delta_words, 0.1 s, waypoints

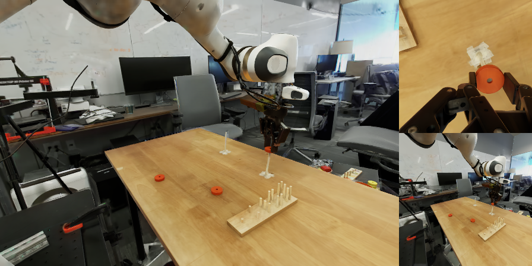R 231 264 632, -6 100 2, -24 -3 97, 36. Camera 371, -2 30 95, 100 6 0

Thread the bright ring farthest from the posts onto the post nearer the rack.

R right 1 down 7 away 1 tipnear 2 tipleft 3 close 35
